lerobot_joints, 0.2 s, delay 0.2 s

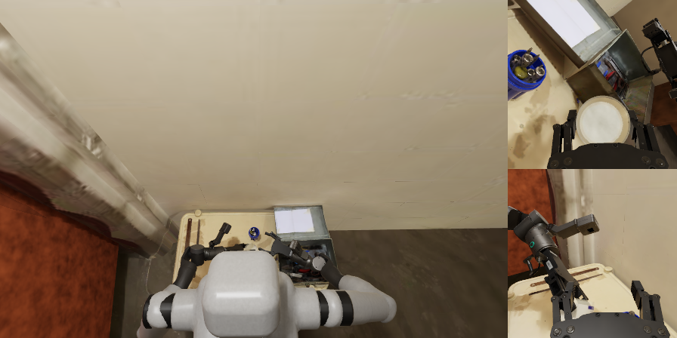R joints 3 49 -60 -81 38 -48 27, 283 -69 243, 41 91 3, 91 -41 0, 71. L joints 12 22 22 -88 -31 30 -46, 269 -4 166, 18 -91 -38, -56 -41 72, 61. Camera -15 -25 1447, 50 0 -87, -1 -100 -1
{"right_j1.pos": 3.2, "right_j2.pos": 48.7, "right_j3.pos": -60.0, "right_j4.pos": -80.8, "right_j5.pos": 38.2, "right_j6.pos": -47.6, "right_j7.pos": 26.7, "right_grip.pos": 98, "left_j1.pos": 12.4, "left_j2.pos": 22.4, "left_j3.pos": 22.0, "left_j4.pos": -88.0, "left_j5.pos": -31.4, "left_j6.pos": 30.2, "left_j7.pos": -46.3, "left_grip.pos": 84}

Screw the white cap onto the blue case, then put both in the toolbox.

{"right_j1.pos": 4.3, "right_j2.pos": 46.0, "right_j3.pos": -59.8, "right_j4.pos": -80.9, "right_j5.pos": 36.4, "right_j6.pos": -45.1, "right_j7.pos": 25.1, "right_grip.pos": 100, "left_j1.pos": 11.1, "left_j2.pos": 20.5, "left_j3.pos": 15.7, "left_j4.pos": -83.9, "left_j5.pos": -42.4, "left_j6.pos": 39.0, "left_j7.pos": -50.5, "left_grip.pos": 27}
